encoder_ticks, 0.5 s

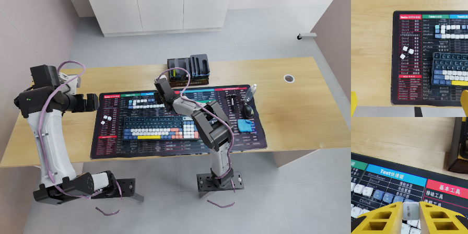R joints 32 112 71 -1 9 12, 454 5 94, 70 26 -66, 30 -95 -5, 16. L joints 13 76 99 -83 5 11, 272 298 321, 49 3 -87, 2 -100 -2, 94. Camera -123 -48 936, 45 -1 -89, -6 -100 -1
2413,3322,2858,2035,2149,2184,16,2201,2914,3170,1100,2106,2177,94

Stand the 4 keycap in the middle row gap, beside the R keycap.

2512,3433,3052,1908,2288,2362,12,2201,2914,3170,1100,2106,2177,94
